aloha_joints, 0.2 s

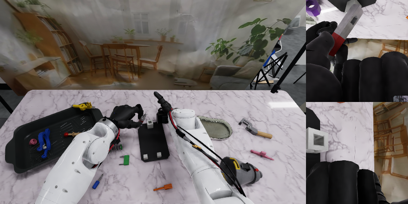R joints -63 -98 83 -55 0 31 0, 634 -12 106, 57 81 14, -44 16 88, 95, tips -60 -90 183, -51 -225 200, -24 -135 99, -2 -129 88, 10 -129 84. L joints 84 -77 -71 -91 63 -7 -11, 512 36 142, 8 -80 -60, 100 4 8, 13, tips -9 146 194, 2 158 182, -23 135 90, -9 132 79, 7 126 76. Camera 96 -11 705, 68 0 -73, 0 -100 1
[1.461, -1.342, -1.240, -1.589, 1.102, -0.119, -0.184, 0.14, -0.009, 0.146, 0.194, 0.002, 0.158, 0.182, -0.023, 0.135, 0.090, -0.009, 0.132, 0.079, 0.007, 0.126, 0.076, -1.106, -1.706, 1.452, -0.966, 0.008, 0.534, 0.008, 1.00, -0.060, -0.090, 0.183, -0.051, -0.225, 0.200, -0.024, -0.135, 0.099, -0.002, -0.129, 0.088, 0.010, -0.129, 0.084]

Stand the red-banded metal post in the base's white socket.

[1.413, -1.426, -1.267, -1.431, 1.037, -0.137, -0.078, 0.00, -0.009, 0.146, 0.194, 0.002, 0.159, 0.182, -0.023, 0.135, 0.090, -0.009, 0.132, 0.079, 0.007, 0.126, 0.076, -1.106, -1.707, 1.452, -0.966, 0.008, 0.534, 0.007, 1.00, -0.060, -0.090, 0.183, -0.051, -0.225, 0.200, -0.024, -0.135, 0.099, -0.002, -0.129, 0.088, 0.010, -0.129, 0.084]
